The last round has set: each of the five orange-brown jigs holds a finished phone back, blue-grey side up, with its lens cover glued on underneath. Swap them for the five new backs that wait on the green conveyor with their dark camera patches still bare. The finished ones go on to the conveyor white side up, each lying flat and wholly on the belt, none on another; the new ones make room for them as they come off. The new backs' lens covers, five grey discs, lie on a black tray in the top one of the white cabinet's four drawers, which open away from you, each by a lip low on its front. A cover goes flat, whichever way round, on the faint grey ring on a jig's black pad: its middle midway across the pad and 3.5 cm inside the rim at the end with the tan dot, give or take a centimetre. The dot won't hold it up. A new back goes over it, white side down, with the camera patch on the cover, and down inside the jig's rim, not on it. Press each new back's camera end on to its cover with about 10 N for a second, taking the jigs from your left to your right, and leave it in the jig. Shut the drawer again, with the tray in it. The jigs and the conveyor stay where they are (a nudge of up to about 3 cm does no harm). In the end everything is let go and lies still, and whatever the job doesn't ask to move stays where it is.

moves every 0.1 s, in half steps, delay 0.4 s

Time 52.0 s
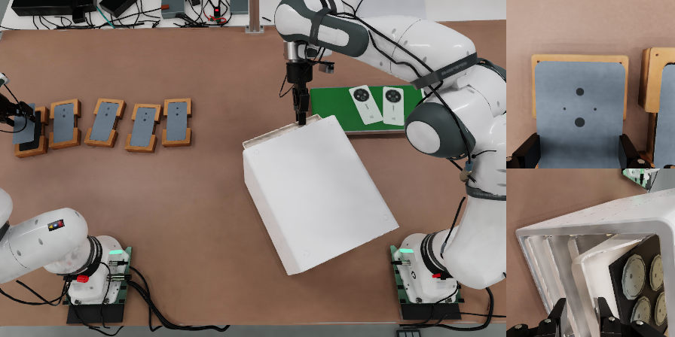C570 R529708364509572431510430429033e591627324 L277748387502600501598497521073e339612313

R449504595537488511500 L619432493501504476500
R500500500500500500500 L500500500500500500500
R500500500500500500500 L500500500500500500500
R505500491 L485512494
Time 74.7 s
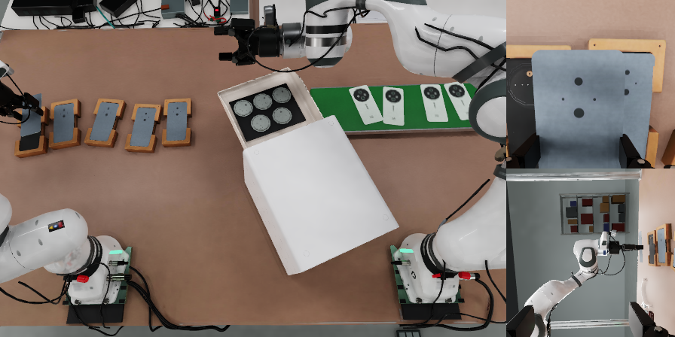C570 R465662397400501497501600500089e610618325 L292739387512599499597489520074e344607307

L684416525512506452490
L684416525512506452490
L683414527513506450490
L681412526513506450490
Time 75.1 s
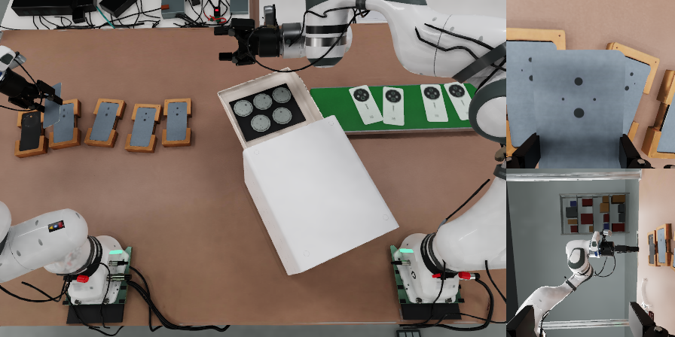C570 R465662397400501497501600500089e610618325 L323725390537593501591464518074e350601299

L680410528513506450490
L680410528512504452490
L679408529512504452490
L680408528512504452490
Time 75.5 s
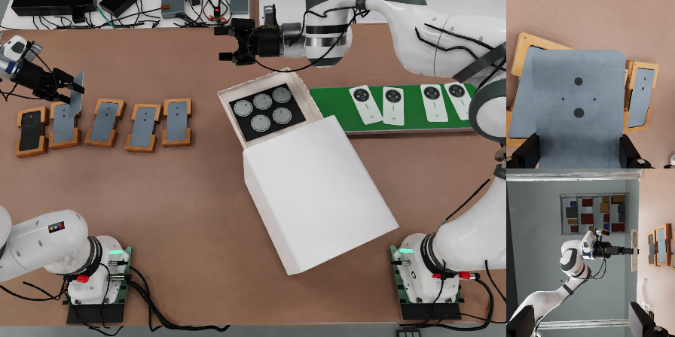C570 R465662397400501497501600500089e610618325 L350713392557582502581443516074e354598295

L679406529513504450490
L677406528513502450490
L676406530515502451490
L675404529515502451490
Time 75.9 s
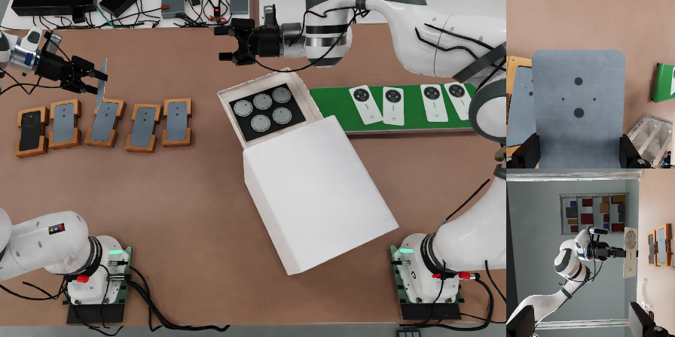C570 R465662397400501497501600500089e610618325 L374703394573569503568428513074e357597293

L675402529515502451490
L675402529513502450490
L674402531513502450490
L672404535514502448490
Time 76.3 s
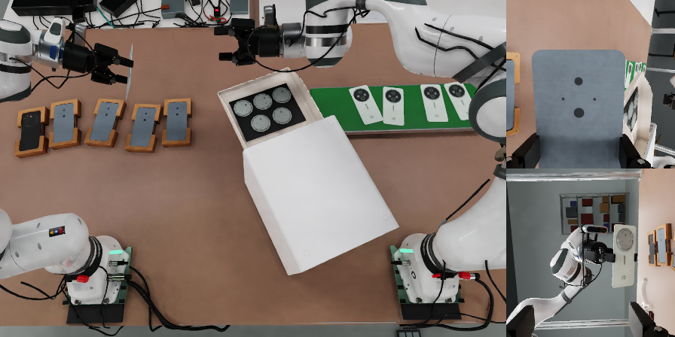C570 R465662397400501497501600500089e610618325 L404689397588548503547412510074e361597292

L666412538512502452490
L658418543511502454490
L640432547510500460490
L625444550509498466490
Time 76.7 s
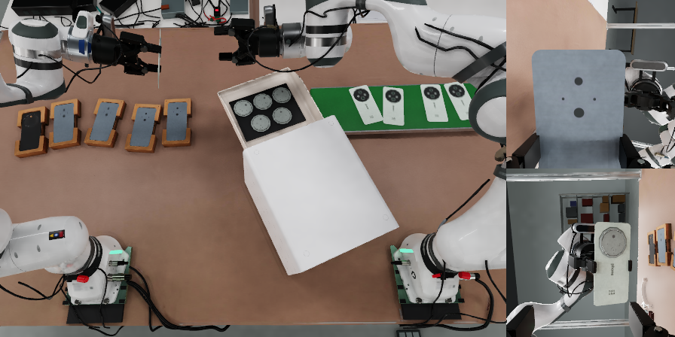C570 R465662397400501497501600499089e610618325 L431676398596527503527404506074e365597293

L597460552509496475490
L576470549508496481490
L552476548507494486490
L535478546508494489490
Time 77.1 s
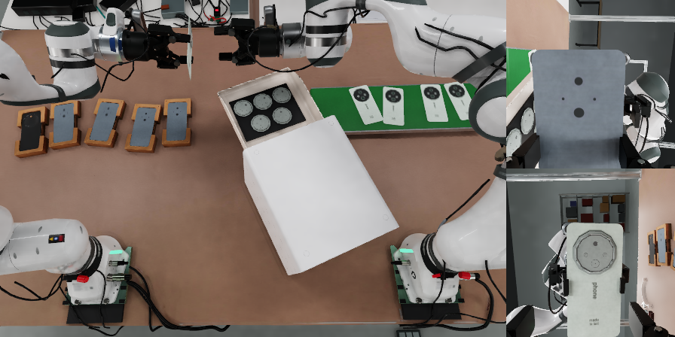C570 R465662397400501497501600499089e610618325 L455666398600509501509401504074e368598296

L522478543508494489490
L517478541507494490490
L512480541506494489490
L512480538506494489490
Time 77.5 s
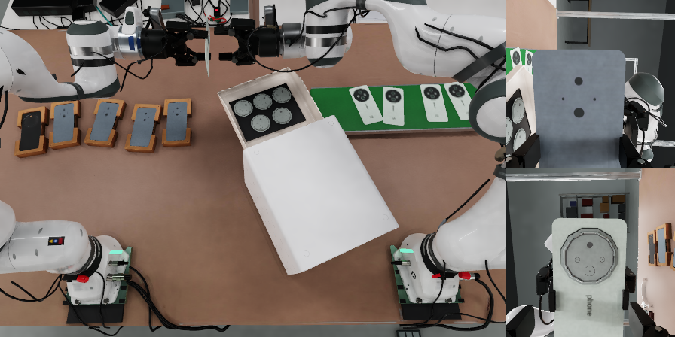C570 R465662397400501497501600499089e610618325 L466664399600505500505400504074e370599300

L512480538506494489490
L512480538506494489490
L510484532505494491490
L507490524504496493490
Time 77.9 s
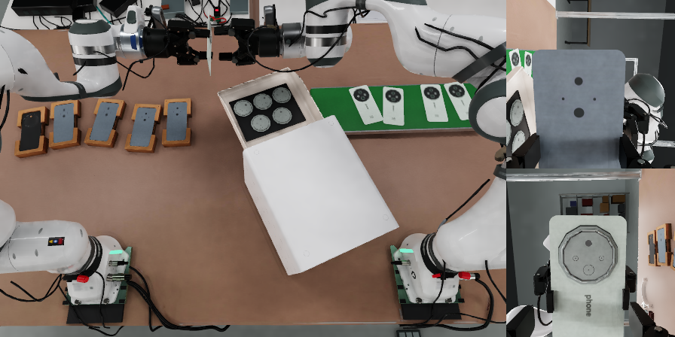C570 R465662397400501497501600499089e610618325 L466664400600505500505400503074e370600301

L502496513
L497498505
L496498500
L495496497
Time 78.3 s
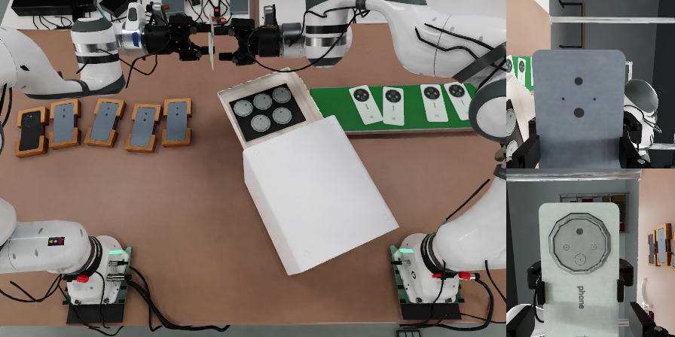C570 R465662397400501497501600499089e610618325 L468662403600502502502400501074e370601302

L497496494
L498498495
L499498493
L498498495
